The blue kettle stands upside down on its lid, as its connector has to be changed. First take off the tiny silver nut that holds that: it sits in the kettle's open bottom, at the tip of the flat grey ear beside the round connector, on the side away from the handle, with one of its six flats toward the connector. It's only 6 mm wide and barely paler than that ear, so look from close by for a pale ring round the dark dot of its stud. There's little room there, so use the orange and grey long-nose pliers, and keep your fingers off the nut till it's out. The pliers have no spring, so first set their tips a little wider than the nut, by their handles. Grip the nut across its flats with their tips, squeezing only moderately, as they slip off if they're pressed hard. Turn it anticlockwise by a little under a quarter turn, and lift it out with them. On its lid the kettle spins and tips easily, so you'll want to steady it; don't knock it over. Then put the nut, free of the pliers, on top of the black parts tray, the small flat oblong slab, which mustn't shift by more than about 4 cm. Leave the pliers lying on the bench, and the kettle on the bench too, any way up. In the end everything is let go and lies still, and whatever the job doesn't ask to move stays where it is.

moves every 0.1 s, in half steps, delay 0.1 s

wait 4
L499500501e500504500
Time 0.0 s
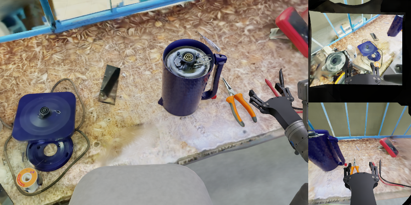C559 R579671371474525593596497528072e568701251 L389643314526558577594503466073e391647200

L498502507506502500500e500512503
L496504514511504501500e502526506
L492506521515506502500e504540510
L495504528521508503500e505552517
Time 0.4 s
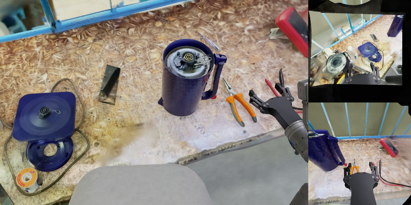C559 R579671371474525593596497528072e568701251 L389644316527554579593506464073e392651201

L499504535527510503500e507562523
L506504543530512503500e508568530
L517502552532516506500e507574542
L529496560536518508500e508576554
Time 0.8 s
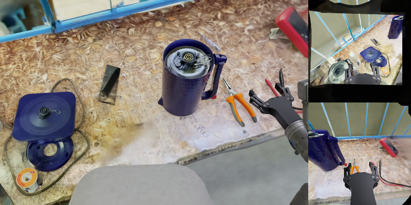C559 R579671371474525593596497528072e568701251 L389645324532540586589517459073e393662206

L544488565539522508500e510576563
L558478569541524510500e511574573
L572468570543526513500e509568583
L589458568547530514500e513562590
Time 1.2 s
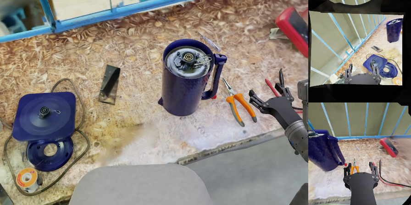C559 R579671371474525593596497528072e568701251 L400641339545516588578540453073e395678221

L601450563547530517500e513552596
L610442555546530518500e511542600
L619434544547532520500e511532603
L624430532548532521500e511522600
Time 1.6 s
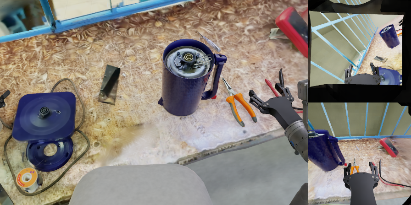C559 R579671371474525593596497528072e568701251 L422630350562496578560566455073e397687240

L621432519545530521500e511512594
L614438508541526522500e510504587
L606444499537524521500e511498579
L594452491534522518500e509494567
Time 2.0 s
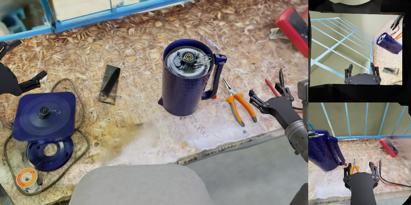C559 R579671371474525593596497528072e568701251 L445618352577486562541586469073e399688257

L577462490529516514500e507494553
L556474493519512510500e506494540
L534484494511508506500e503494524
L513494497505502503500e502498511
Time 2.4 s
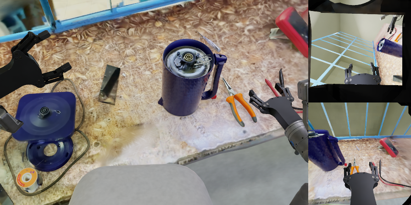C559 R579671371474525593596497528072e568701251 L456613351583484553532592479073e400688265

hold
hold
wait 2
R496504501497508505500 L511496504508500512500
R491508502495514510500 L522494507516498521500
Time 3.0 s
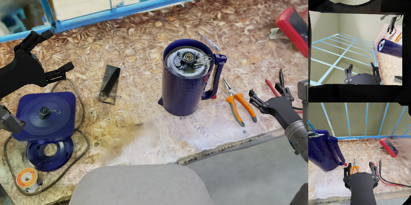C559 R579672371476526593597499525072e566701251 L458612351584485552528594482073e399686267

R487506503498510510500 L519492507513498518500
R487506503498510510493 L521492508515498516495e468470507
R490508504496516511493e471502494 L525492510520498522495e465462509
R489504502498512510495e482500492 L521500508513498521500
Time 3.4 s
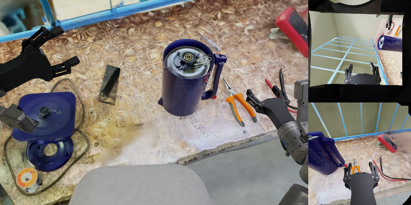C559 R578674371482527595598505517069e560702251 L462611352585490552517598493070e396683270

R484508500495510510495 L518494508513500518500
R489510502495514512500 L522492510517500522500
R487504503498510510500 L518492508515500516500
R487506503498512510495e478500493 L519492507515500516494
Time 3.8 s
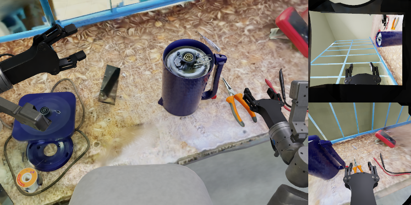C559 R576675372489529595599513507063e554702250 L466610353585496552502600504068e393677273

R487508503496516511500e475498493 L523494511517500522494
R484510500497510508500 L519492507514500519500e486470518
R486508502496510511495 L518492508514500519500e488470519
R489512502495514512495 L521494511517500522500
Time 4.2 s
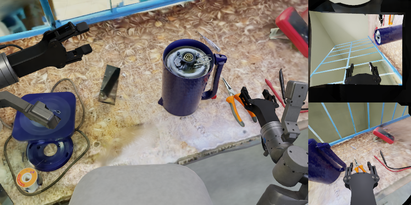C559 R574677372496530595598519498058e548702249 L470609355585502552489598515063e391673278

R486506505498510510500e483498499 L518494508515502516500
R484508503494510508494 L519492507515502516495
R486516502490512509494 L523492511517502522495
R483508505494508508500 L519492507515502516500
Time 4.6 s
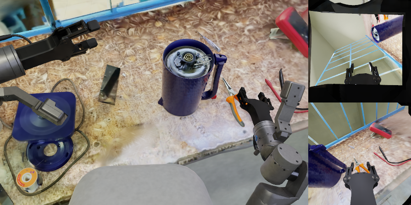C559 R572680373504536593595527486050e544701250 L475607357585509552473592528059e391668284

R486510505489502502494 L519492507515504516500
R484518503482500500495 L524492509517504522500
R488508505487500501500e589508510 L519490510515502516500
R490508504485494498500e644504509 L521490508515504516494e499470520
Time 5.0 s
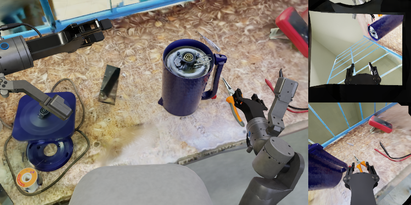C559 R569682374504543590594529482045e550701253 L479606358585514551463584538059e392663289

R497514500479490492500e662494517 L524494509517506522494e500464524
R497516500481490490500e626488519 L516494509513504518500
R500514500482490489495e612480524 L518492508515504516500
R501510501484488488495 L523492511519506521500
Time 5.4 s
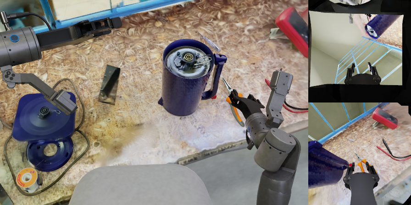C559 R568685374500553585596523485044e570700256 L483605360584520550453574549053e393657294

R503506503489492491500 L521490508515506516500
R501504504491492492500 L521490508512506516495e504468520
R496508501486488494500e575466524 L522492510516506521495e504462520
R503504503488490492500e571466520 L518492508515504516500
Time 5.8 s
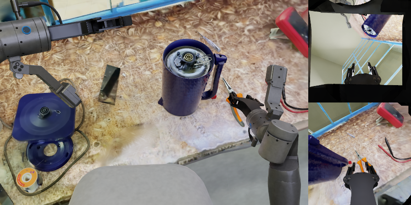C559 R567687374497560580598518490041e581697260 L487604361583525549447563558051e395653298

R505504503489490491500 L519492507515506516500
R500506503488488492500 L524492509516508521500
R500504503492490494500e556462515 L521492508513508515500
R503504503492490491495e562456512 L518492508513508515494e506466513
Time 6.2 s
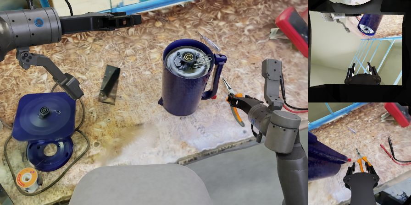C559 R567688374494566574599513496041e592690264 L491603362582531548443548566049e398647303

R500508500489488491495 L521494508514508519494e505460512
R503504503491490492500 L516492509513506518500
R501504501492490494500e549452516 L518492508513506515500
R501504501492490494500e556442512 L518494508512508513500
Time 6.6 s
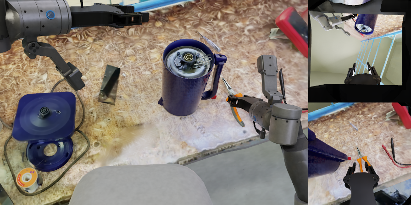C559 R566689374490572569599509505036e602682267 L495601364580536548441532574044e400640306

R506504500491492492500 L518492505509508513500e490452498
R501504501492492494500 L511494506508506512500
R501502501495494494500e531458510 L505496509511504512494
R501502501496494496500e536452508 L508498509508504512494
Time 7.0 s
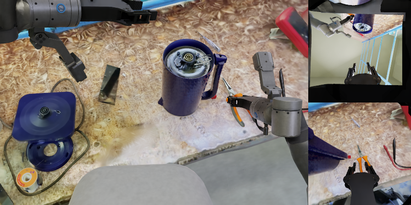C559 R566690374490576564599506509036e609675270 L498600365580539546444523579043e400634306

R504502502495494494500 L507498507506502510500
R501504501495494497500 L505496506507502507500
R501502501496494498500e522464507 L505498506507504507500e492466491
R501502501497496497500e527454506 L502498506504502507500e492466491
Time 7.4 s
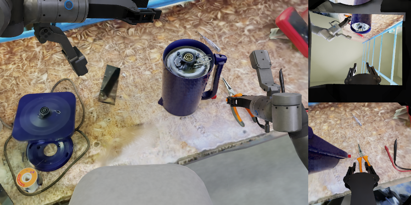C559 R565691374487579560599505515036e613668271 L501600365579542545446514583039e399627305

R507500502498498494500 L498498507502500506500
R500500500497496497500 L502496506504502504500
R501500501497496497500 L505496503504504504500e496474493
R501502501e518460505 L505498503504502504500e494468490
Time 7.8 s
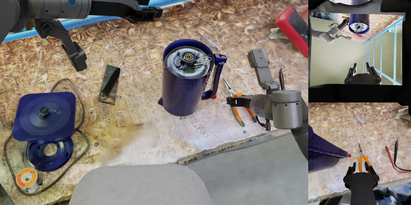C559 R566691374488580559599502517036e617662272 L502599366579544544447510584039e399623304

R500502500496498498500e522452504 L499498508505500506500
R508500501496496496500 L501498507504502504500
R503500503 L505496503502504506500
R501502501497498497500 L505494503504502504500e497464487
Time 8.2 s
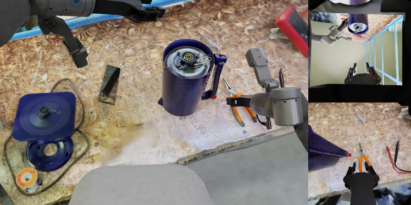C559 R566691374488581557598502519036e619657273 L502599367577545544448505585039e399619304

R500502500497496497500e511468506 L505494503504502504500e491460481
R499500501497496497500e512462505 L498498507505500506500
R507500502497498497500 L501498507504502504500
L503498503
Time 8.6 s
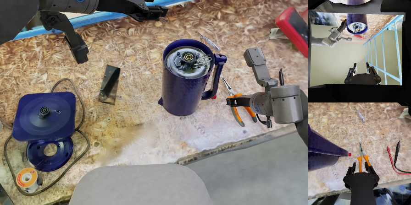C559 R565692374488583555598500521036e620653274 L504599367577547544450501586039e398614302

Le495476486
Re506486500 Le492476485
Re506486500 L493498507
R504498502 L496498504
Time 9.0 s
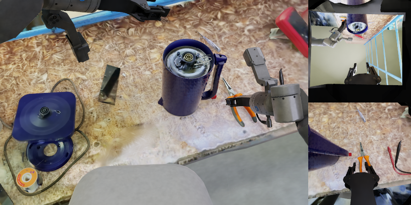C559 R565692374487583554598501522036e620652275 L504599367577547544450500587039e398611301

hold
hold
hold
hold
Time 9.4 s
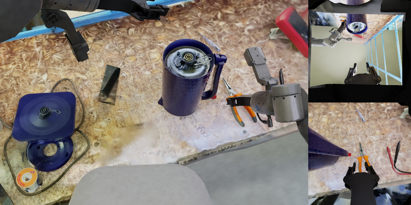C559 R566692374487583554598501522036e620651275 L504598367577547544450500587039e398611301

hold
hold
hold
R500518497492502497500
R500534497486504494500
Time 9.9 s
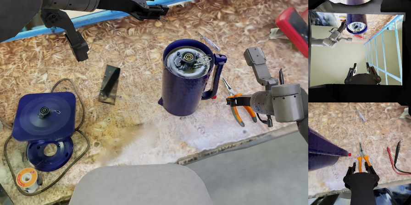C559 R566693374489584553598500520036e620651275 L504598367577547544450500587039e398611301

R494526500490502498500
R494520500e502486506
R499522499e507482499
R503524497
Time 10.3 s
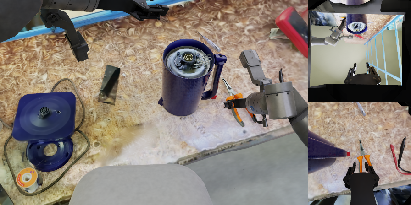C559 R565698374490586549598500520036e619651277 L504598367577547544450500587039e398611301

R500518500
R499514499
R497514497
R497514497e503486503
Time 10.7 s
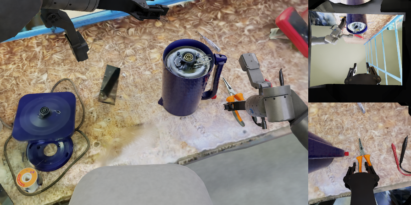C559 R566701374491586550598500519036e620650277 L504598367577547544450500587039e398611301

R497516497e504484504
R501516499
R500518494
R502516493
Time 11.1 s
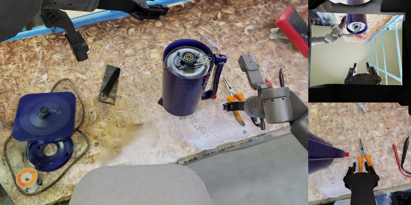C559 R566702375490586551598500520036e620649277 L504598367577547544450500587039e398611301

R501516492
R501516492
R501516492
R501516492
R501516492
R501516492
R501516492
R501506486493500498500
R501496483490500498500
R498498489493500498464
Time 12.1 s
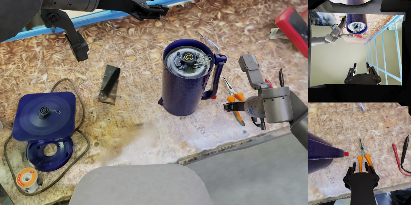C559 R566702373491587549598500519036e620648277 L504598367577547544450500587039e398611301

R499498499499500499464
R497500500500498500477
R497500500500498500486
R497500500500500500486
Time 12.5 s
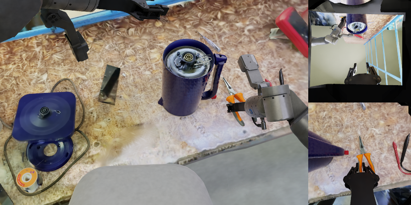C559 R566701373491588547598499519015e620648278 L504598367577547544450500587039e398611301

R497500500500500500486
R497486500
R497470500
R498444504506500500490
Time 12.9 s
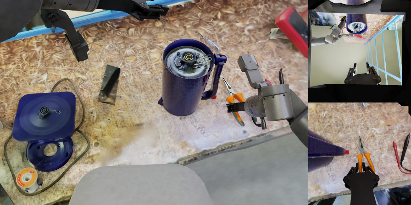C559 R566700372491588546598500519015e620647278 L504598367577547544450500587039e398611301

R500426506510500502490e510464496
R501418507515500502490e515460487
R504418507520500501490
R501452501513500502490
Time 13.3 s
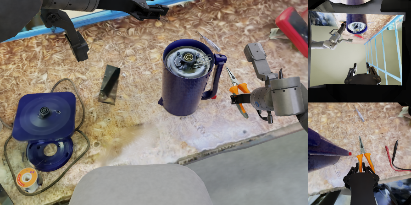C559 R565685373490583554598500520015e622642277 L504598367577547544450500587039e398611301

R501482501
hold
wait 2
R501470501506486492490
R503444500511472485490
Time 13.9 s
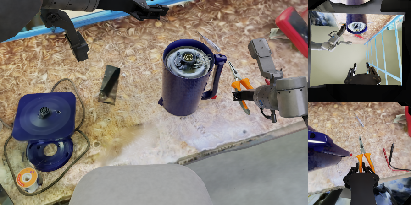C559 R565682373489582556598499522015e623640275 L504598367577547544450500587039e398611301

R504428502515468481490
R503428500515468481490
R501430499515468484490
R507430499515470481490
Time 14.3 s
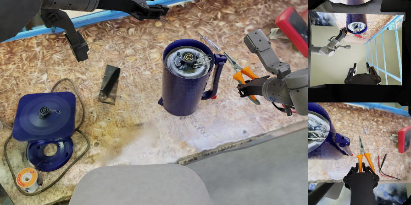C559 R565668373484578561587482546015e624634272 L504598367577547544450500587039e398611301

R508430501517470480490
R504428502517470480490
R501430501517470480490
R499434499517470480490
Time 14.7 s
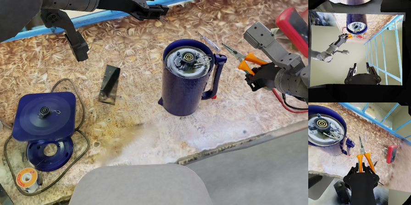C559 R566657373482574565573466559015e626627269 L504598367577547544450500587038e398611301

R499436499517470480490
R497438500517470480490
R496438501517470480490
R496438501517472480490
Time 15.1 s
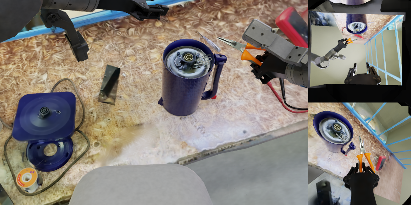C559 R565644373478569569552449569015e626624267 L504598367577547544450500587038e398611301

R494440502517474480490
R490442504518472478490
R484444503517472477490
R481446503517474477490
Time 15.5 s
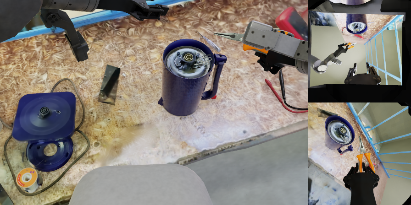C559 R563632373473564572525433570015e626622268 L504598367577547544450500587038e398611301

R477448504517472477490
R476448506517472477490
R474450507518474476490
R470454505518474476490
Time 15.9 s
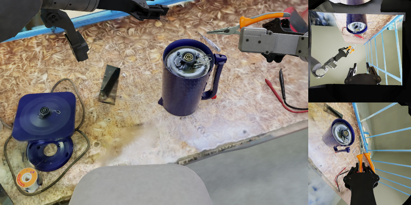C559 R559623374470561573501424565015e624619270 L504598367577547544450500587038e398611301

R466458504518474476490
R466460506517476474490
R463464506517476474490
R460468506517474474490
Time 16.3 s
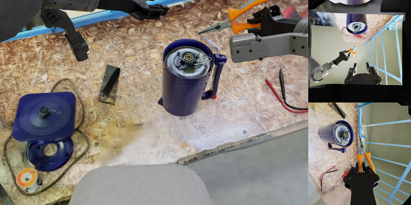C559 R553616375468558575475419553015e623616275 L504598367577547544450500587038e398611301

R461474505517476474490
R459476505517476474490
R457482503519476473490
R457488503519476473490
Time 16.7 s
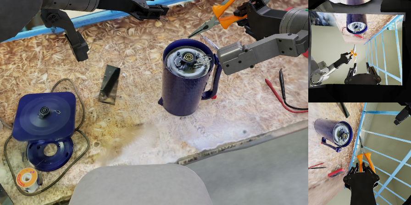C559 R545611376465555576451420536015e620613279 L504598367577547544450500587038e398611301

R459496502516476473490
R459500502516476473490
R459502502517476471490
R460504500517476471490
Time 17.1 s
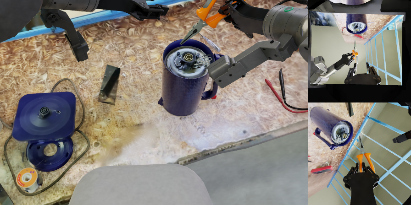C559 R537610376464553577431429516015e618611282 L504598367577547544450500587038e398611301

R462506499517478474490
R465508499517478474490e491486505
R465510499517476471490e491486505
R470508500517478471490
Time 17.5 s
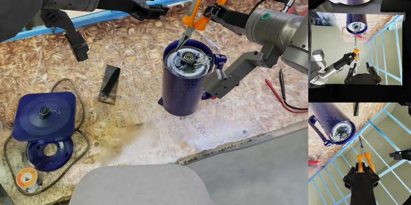C559 R529612377461551577416447492015e616609284 L504598367577547544450500587038e398611301

R480504499509488484490
R483504499509488484490
R482504500514484480490
R480506499509486484490
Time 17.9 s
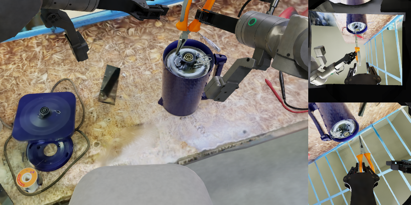C559 R526612377461549578411459481015e615608285 L504598367577547544450500587038e398611301

R485506498508488485490
R486504499511486482490
R484506500512486481490
R484506500514482477490
